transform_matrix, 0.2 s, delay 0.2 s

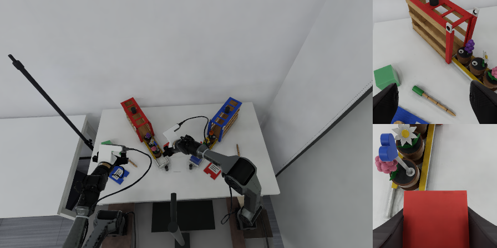R 322 43 118, 38 38 -85, 63 -78 -6, 46. L 257 278 227, 82 -4 -57, -9 -99 -6, 70. Camera -150 -37 1032, 56 -1 -83, -4 -100 -2
right matrix: 0.681 0.626 0.380 0.322 0.505 -0.777 0.376 0.043 0.531 -0.064 -0.845 0.118; gripper: 0.046
left matrix: 0.564 -0.089 0.821 0.257 -0.103 -0.994 -0.037 0.278 0.820 -0.064 -0.569 0.227; gripper: 0.070

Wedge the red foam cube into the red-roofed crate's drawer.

right matrix: 0.759 0.537 0.368 0.267 0.457 -0.842 0.287 0.084 0.464 -0.050 -0.884 0.117; gripper: 0.044
left matrix: 0.563 -0.089 0.821 0.257 -0.103 -0.994 -0.037 0.278 0.820 -0.064 -0.569 0.227
